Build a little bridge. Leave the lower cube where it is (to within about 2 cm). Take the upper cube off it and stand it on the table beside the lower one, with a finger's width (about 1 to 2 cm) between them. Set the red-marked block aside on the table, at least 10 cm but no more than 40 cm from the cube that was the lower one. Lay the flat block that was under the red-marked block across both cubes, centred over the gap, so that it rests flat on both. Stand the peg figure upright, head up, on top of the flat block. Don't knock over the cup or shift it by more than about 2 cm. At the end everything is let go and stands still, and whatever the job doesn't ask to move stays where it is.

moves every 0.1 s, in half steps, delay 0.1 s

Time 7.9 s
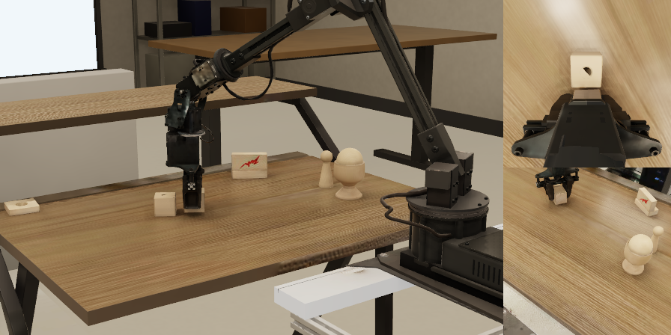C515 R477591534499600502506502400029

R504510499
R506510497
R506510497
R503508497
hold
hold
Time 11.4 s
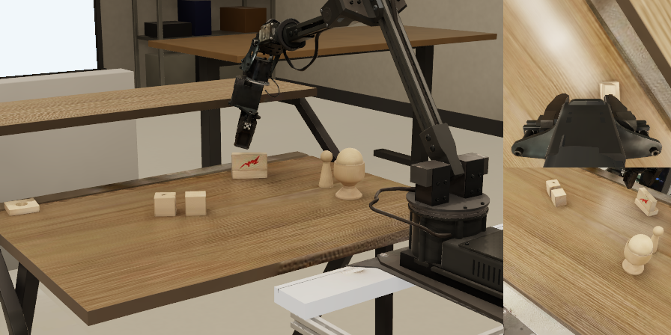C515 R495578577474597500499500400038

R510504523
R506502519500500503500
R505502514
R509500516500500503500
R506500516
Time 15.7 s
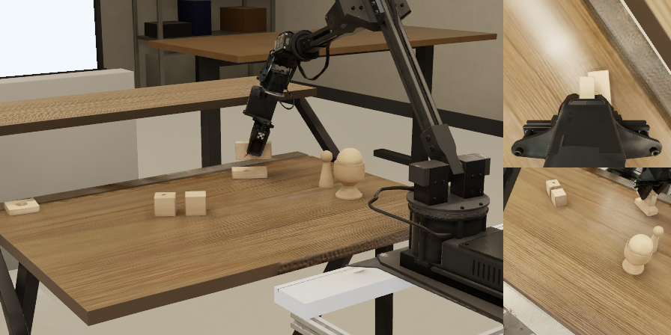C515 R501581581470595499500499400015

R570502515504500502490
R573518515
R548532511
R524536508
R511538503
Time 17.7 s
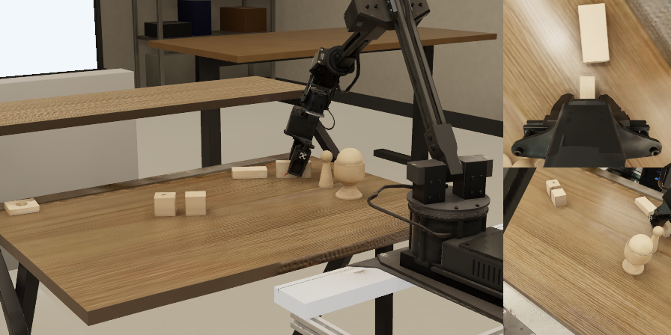C515 R516592583470595499500499400028

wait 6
R503464503501500499500
R503428506503502497500
R471440504503496497523
R440462505504492496523
R431486498500490494514
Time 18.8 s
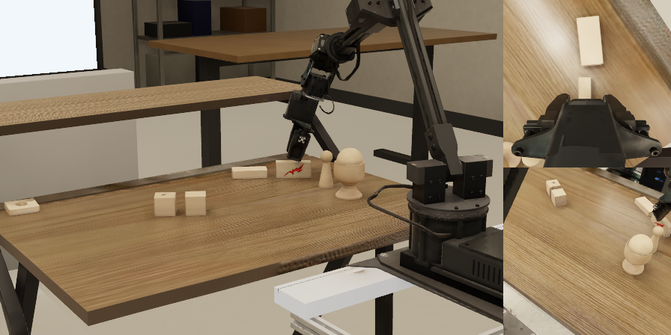C515 R512583585471596500500500400049

R437494492500488494500
R448506493500490494500
R459508496500494494500
R465510500499496496500
R469508498
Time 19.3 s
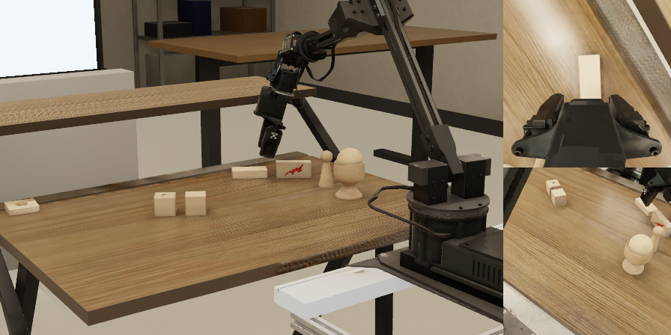C515 R503584584473596498505500400050

R473508497500496497500
R479506497
R479504497
R480504496502498496500
R480504496500496494500
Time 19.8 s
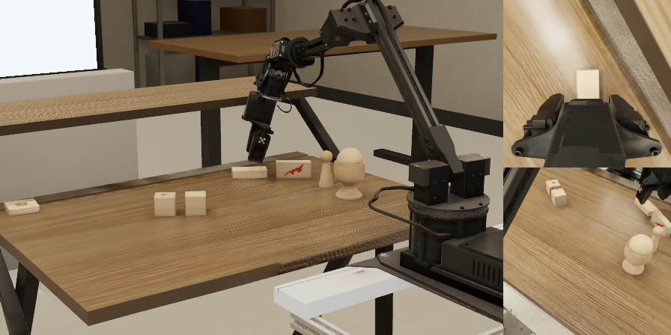C515 R498586585475597498507500400050

R482502498
R487500498
R492498497
R495498497
R496498496
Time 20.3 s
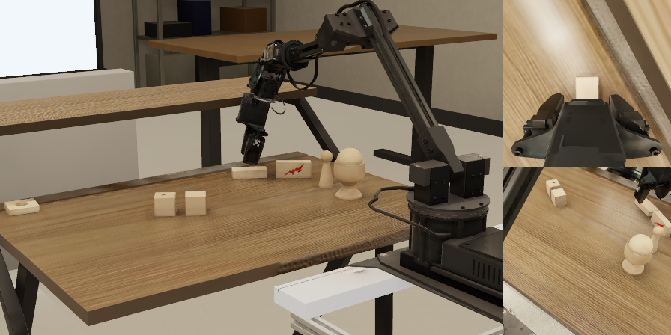C515 R497587585475597498508500400050

R493498495
R493498495
R495496497
hold
hold
hold
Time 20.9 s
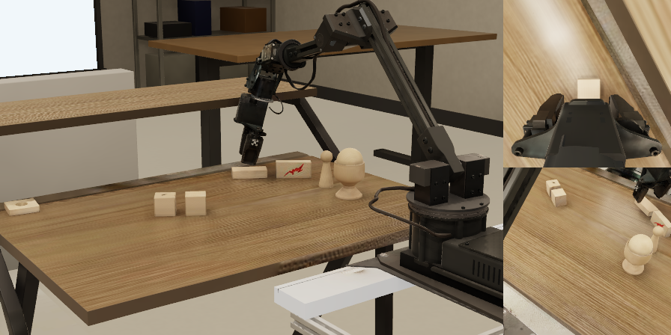C515 R496587584476597498508500400050

hold
R512514505
R522528510
R517532507499502501500
R504534502498504504500
R506528500498504504491
R507524499499500501491
R507514502499500501460
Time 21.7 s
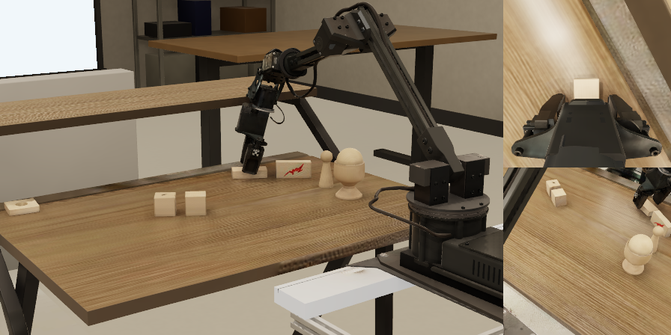C515 R497592585475597499508501400042

R506512500497500500460
R506508500499502501471
R506506500500502500473
R507508502500500500473
R506506500499500501473
R503486503501500501490
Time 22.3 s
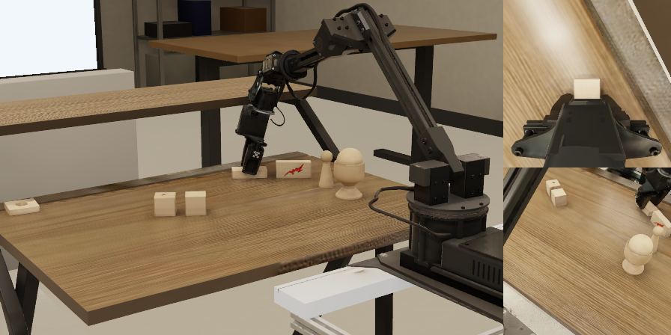C515 R497592585475597499508501400028

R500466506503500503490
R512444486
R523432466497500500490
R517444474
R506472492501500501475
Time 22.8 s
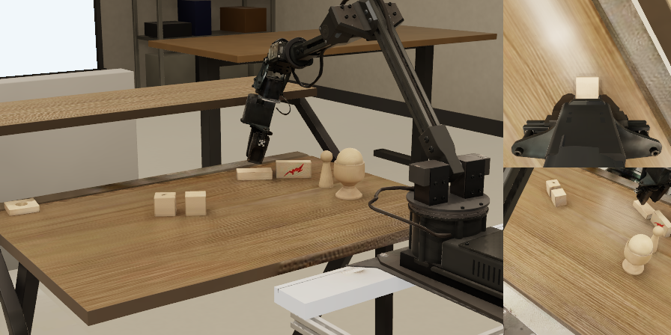C515 R499583582474597499508501400005

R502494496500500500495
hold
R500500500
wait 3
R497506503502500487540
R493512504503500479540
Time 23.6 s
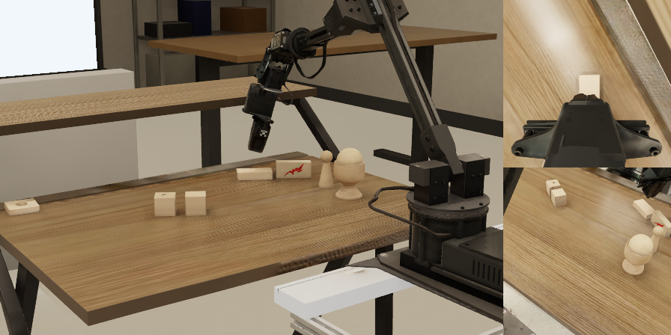C515 R500583581476597498507500400009

R486516502503498479540
R483514499502496485521
R485514498501496483508
R492514500501498480500
R492518500503498479500
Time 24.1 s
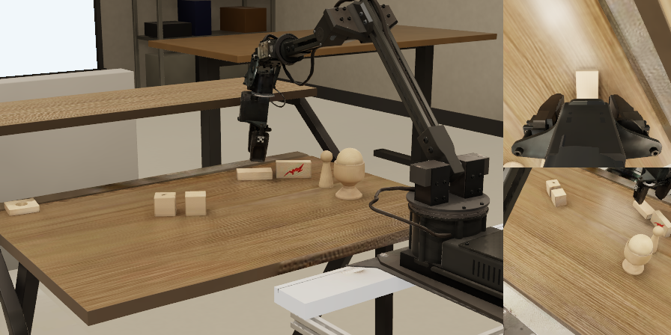C515 R500586583493600500507500400049

R490516498501498483500
R487506498500498492500
R492502500
R493498498
R496500498
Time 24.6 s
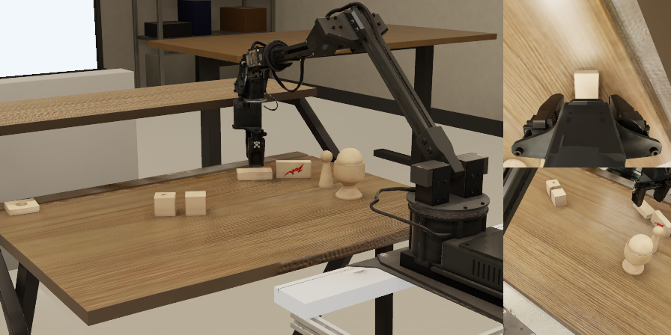C515 R500588582500600500507500400050

R496502498
R495500497
hold
hold
hold
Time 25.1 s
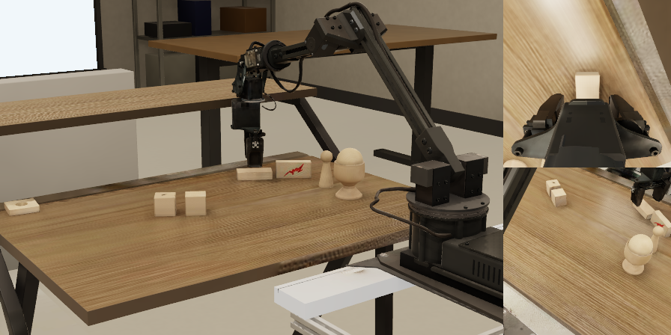C515 R499588582500600500508500400050

hold
R500514500
R500528500
R503534500
R501530499
R503526497500500500491
R503520497500500500491
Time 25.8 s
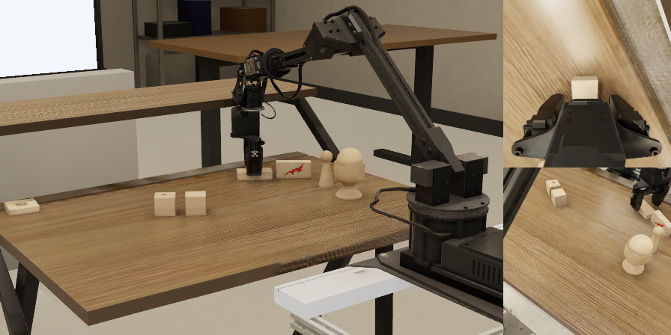C515 R499593583500600501507501400044

R503514497500500500460
R501506499500500500460
R501506499499500499471
R503506497499500499472
R503506497500500500472
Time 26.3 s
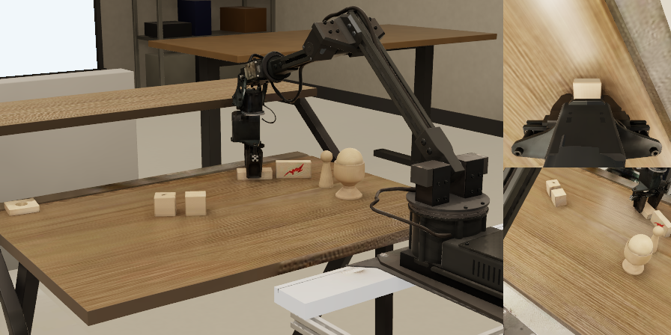C515 R499593583500600502507502400028

R501506499499500501472
R500488500
R499468501501500501490
R495454483500498500490
R493444463
R492458470
R494476487
R500492497
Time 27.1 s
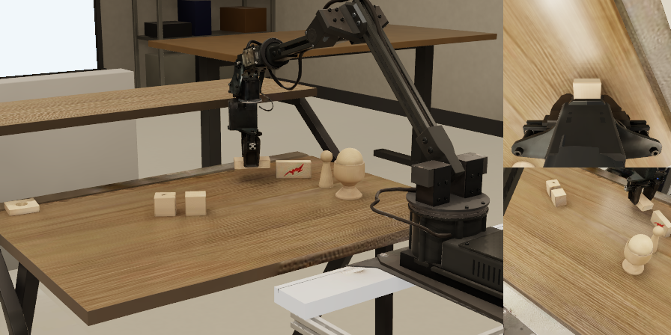C515 R498587578500600501509501400028

R503496500
R503494500
R501496499
R500496500
R500496500
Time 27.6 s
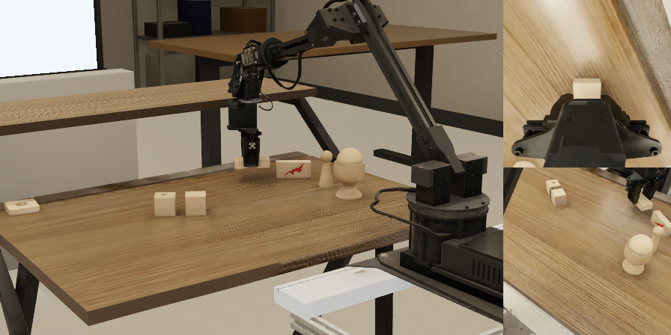C515 R498587578500600500509500400028

R501498499
hold
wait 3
R496478496
R489454491501500501490
R477448472
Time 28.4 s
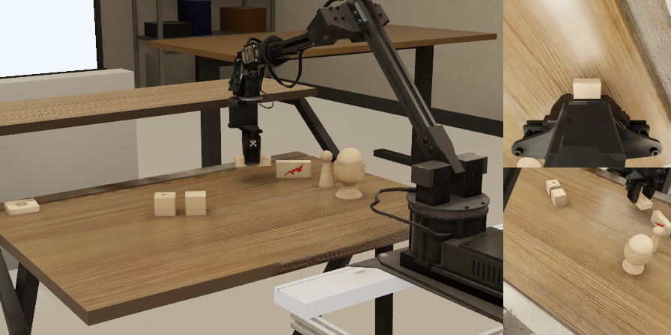C515 R498584576501600498507498400028

R467454452501500501490
R466466450
R462478446
R461480441503498500490
R463482447504498502490
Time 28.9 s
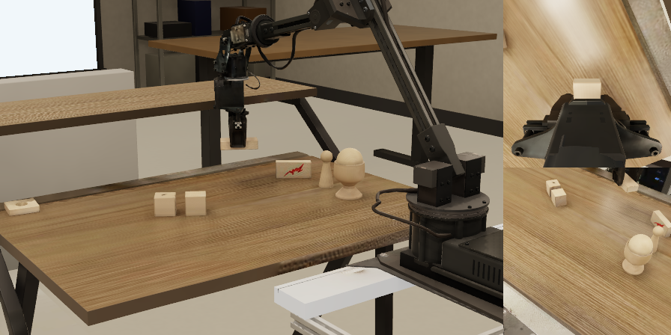C515 R491576565501600499505499400028

R459486445
R459490443
R463494444
R459498443501498501490
R458502438
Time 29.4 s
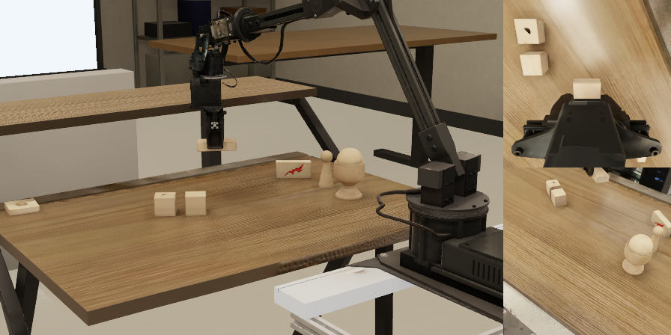C515 R483573552501600499505499400028

R460504444
R463516444
R465522446
R469526450
R476518465500496500490
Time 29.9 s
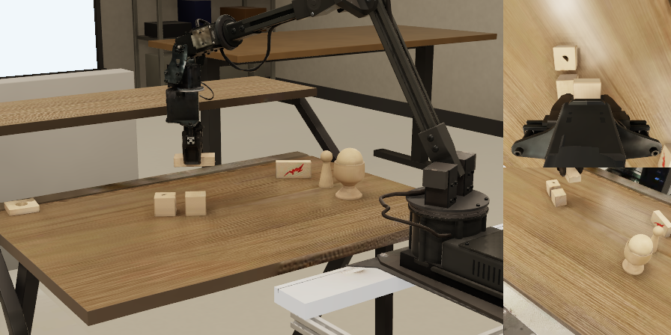C515 R475577539501600500505500400028

R484524479
R489528488
R491530490
R492526488
R493522490
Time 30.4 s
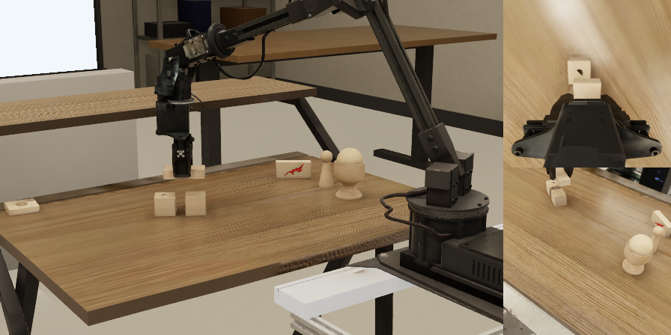C515 R473581535500600500505500400028

R493520493
R492518494
R493520493
R493518493
R496512496
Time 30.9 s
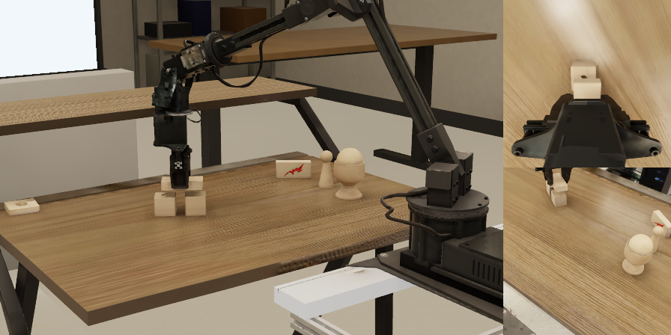C515 R472584534500600500505500400028

R495508497
R496504498
R496504498
R496504498
R496504498
R496504498
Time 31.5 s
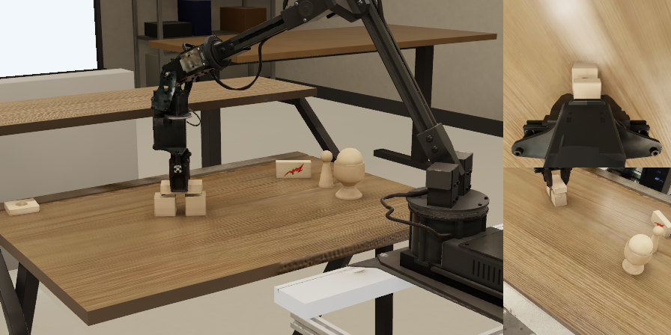C515 R472585534500600500506500400028

hold
hold
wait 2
R500500500500502500514
R500500500500502500514
R500500500500500500513
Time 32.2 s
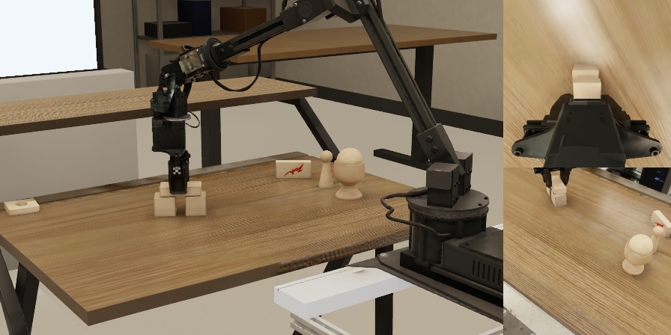C515 R472585534500600500505500400039

hold
hold
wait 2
R508468512501506501500
R516436521503510503500
R541442528501518501500
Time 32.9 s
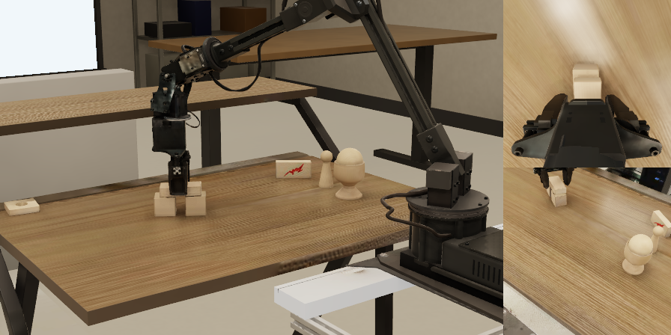C515 R473584533502600499504499400041

R558458537501524501500
R571472543500528500500
R577484544497528497500
R573484545500528500500
R570484545501528501500
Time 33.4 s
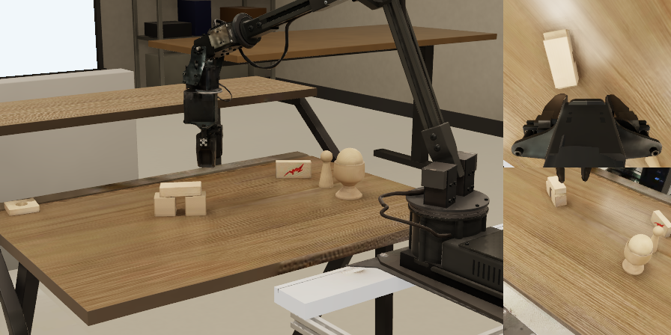C515 R486576543500600500485500401041

R571488543500526500500
R573488545500528500500
R573490545500528500500
R573492542500528500500
R574494544500528500500
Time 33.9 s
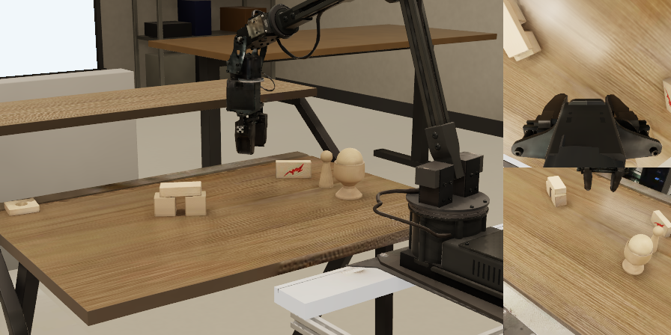C515 R502574552500600500465500406041

R573494542501528501500
R574496544500528500500
R573500545500528500500
R566500543500526500500
R547498531500518500500
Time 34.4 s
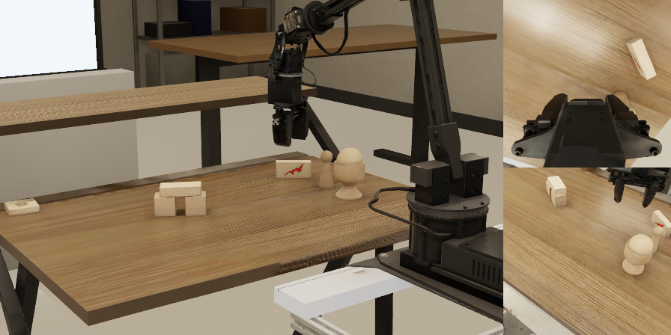C515 R517574562500600501446500416041

R540504523500514500500
R534504523501514501500
R533504522500514500500
R530504519501512499500
R525502518503510500500
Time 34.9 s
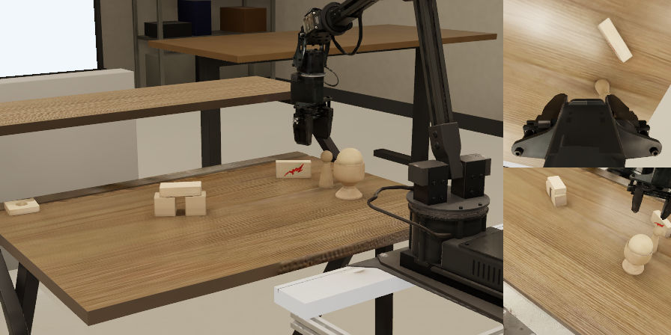C515 R524575566500600500439500421041

R522502515501508501500
R521500514500508500500
R521498514501508499500
R519500512500508500500
R518500511500506500500
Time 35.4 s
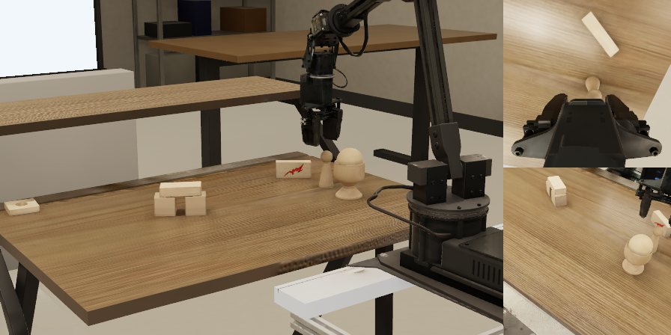C515 R528576568500600500435500424041

R512500508
R508498506
R505496506
R504496504
R504496504
R507496505
R505498503
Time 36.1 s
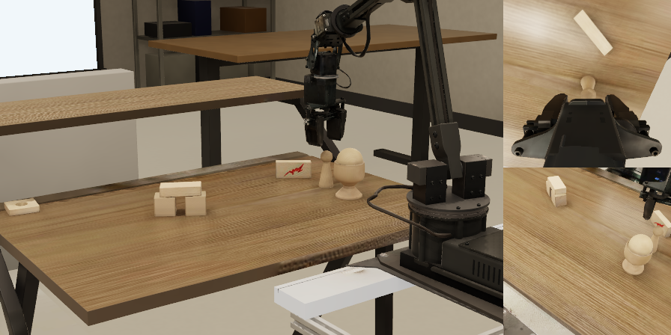C515 R529576569500600501434500425041

hold
hold
hold
R502520496
R503540492497500500500
R503548495
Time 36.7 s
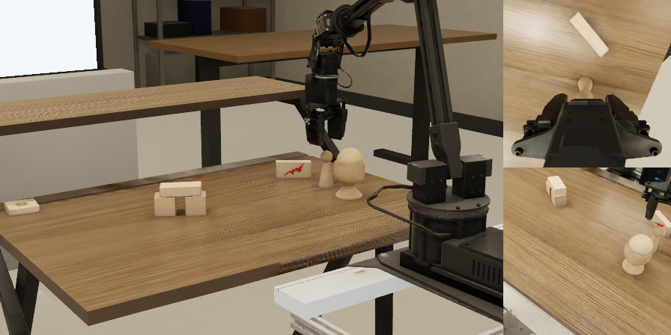C515 R529579570499600502433501426041

R503550492
R502538493496500498489
R503528495499500499489
R503518495499500499462
R500510494497500500468
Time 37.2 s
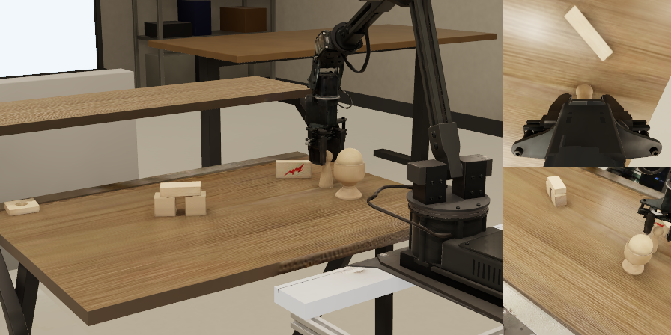C515 R529585570500600502433501426019

R502506493497500500481
R502506493499500499482
R500506494499500499482
R500490497
R499472501501500501490
R499454501
R499442501
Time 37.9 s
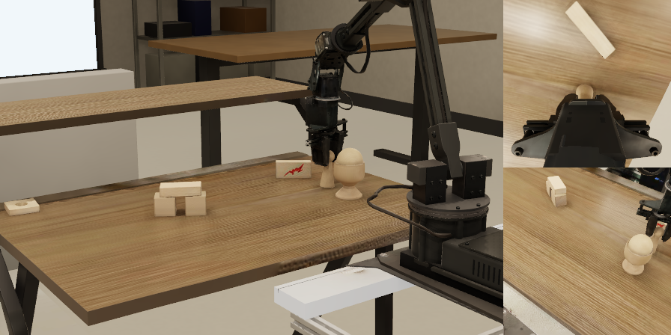C515 R530584568501600498433499426019

R498456504
R497476505
R500492503
R500492503
R500492503
R499492501
R500494503
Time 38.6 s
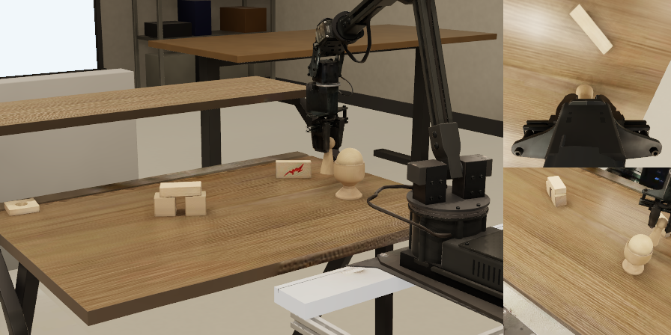C515 R530579569500600500433500426019

R499494501
hold
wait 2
R488478492
R477454486500498500490
R449442473
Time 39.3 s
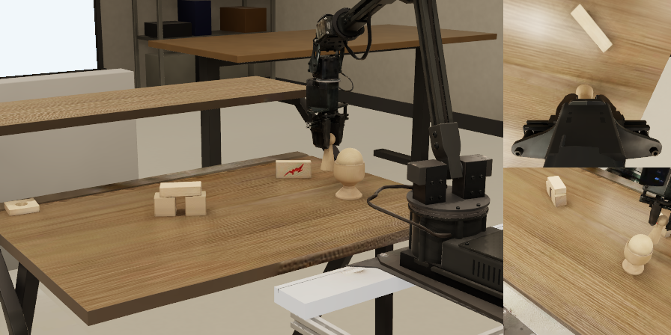C515 R529575568500600499432499427019

R428442462
R419458455503494500490
R422470458503494500490
R434480463
R434488463
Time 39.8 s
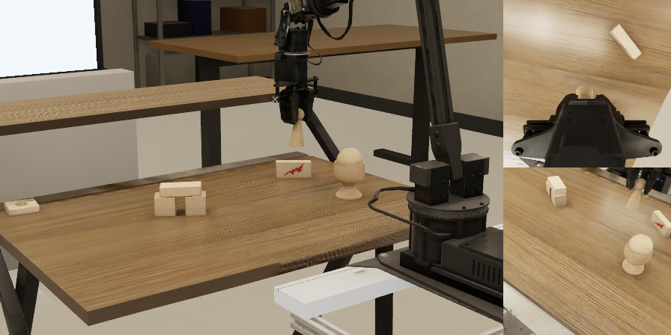C515 R513565559500600500432500426019

R431496460
R434498460499496499490
R434500460
R431500460
R433500458
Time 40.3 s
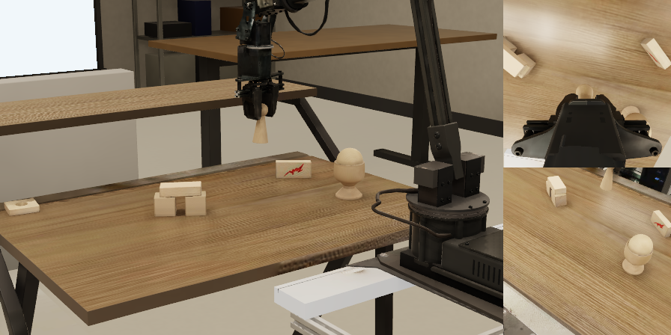C515 R499562551499600501432500427019

R433504458
R431508457
R434512457
R434516457
R437522457
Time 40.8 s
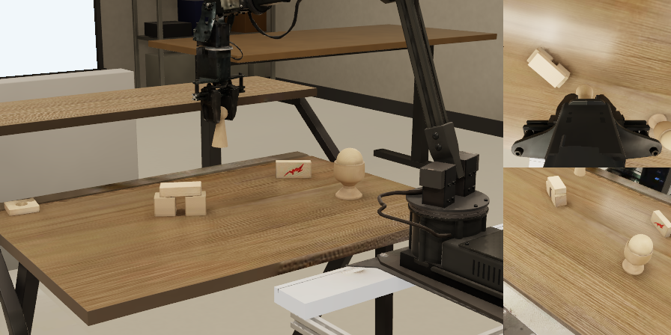C515 R484562542499600501432500427019

R441524459
R460518471
R474524480
R482532486
R485536486
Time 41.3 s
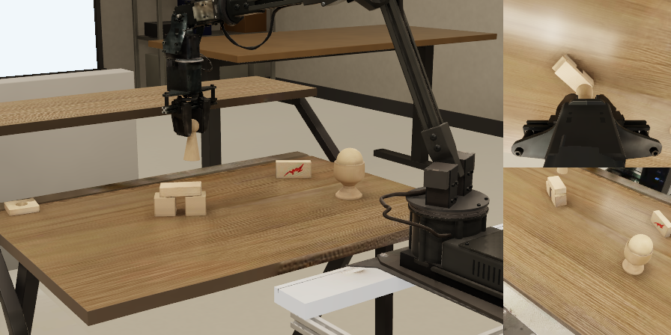C515 R476566537500600500433500426019

R488534487
R489528488
R491526487
R491528487
R492526488
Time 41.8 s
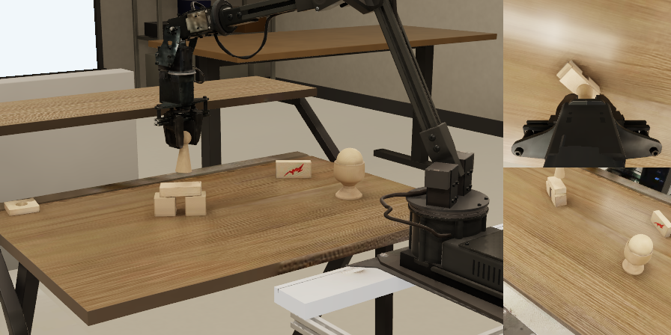C515 R473570536499600501433500426019

R492526488
R493524490
R496518490
R498512491
R499510493
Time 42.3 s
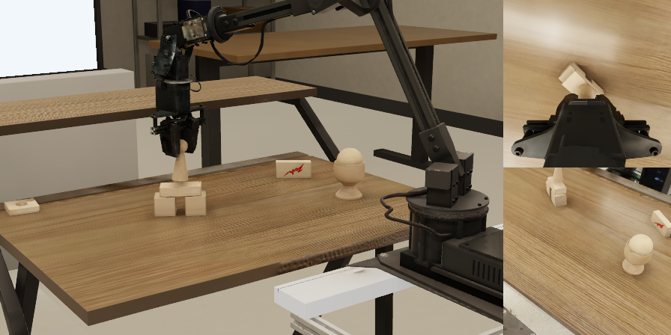C515 R472572535499600501433500426019

R499510493
R499510493
R497508494
R500504497
hold
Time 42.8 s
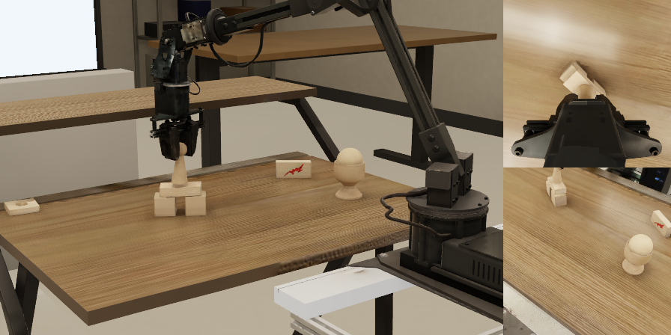C515 R472573535499600500433500426019

hold
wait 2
R500500500500500500514
R500500500500500500514
R500500500500500500512
hold
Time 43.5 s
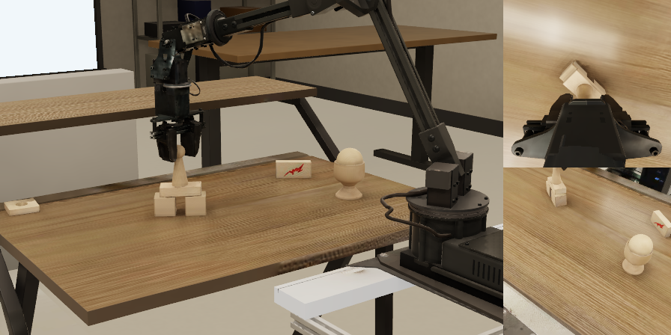C515 R472574534500600500433500426031

hold
hold
hold
R497474500501500501519
R494446503504500504519
R506432495503500503511
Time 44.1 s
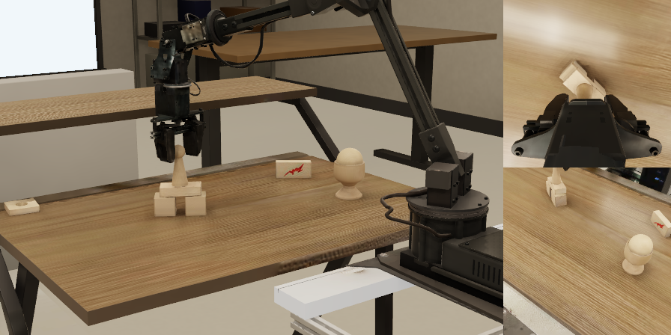C515 R473572534501600500433500426048

R513426491
R529430482501500501500
R542438475500500500500
R531460483
R516486494
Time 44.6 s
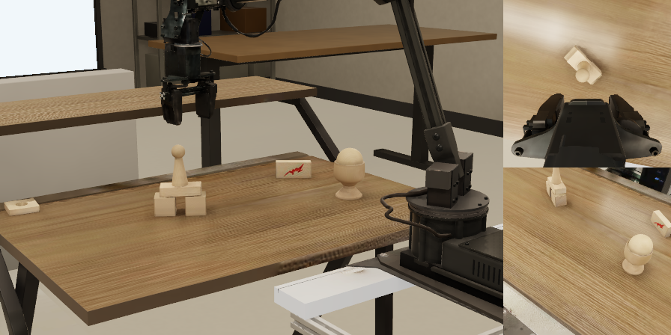C515 R478557531498600501433499425049

R506496497
R504502499
hold
hold
hold
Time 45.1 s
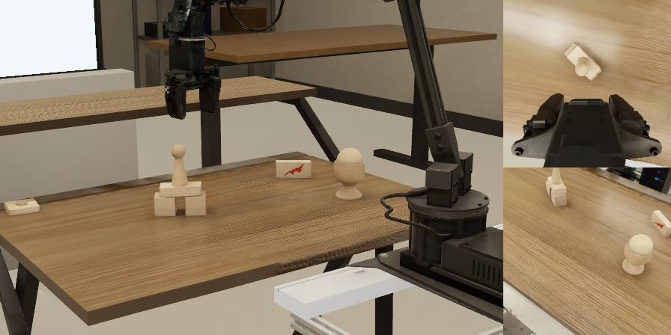C515 R478557530498600501433499425049

hold
hold
hold
hold
hold
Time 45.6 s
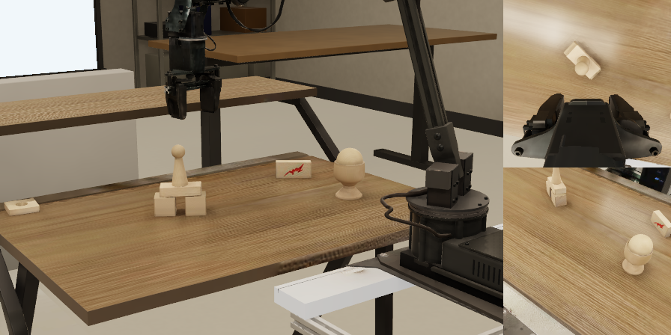C515 R478557530499600501433500425049

hold
hold
hold
hold
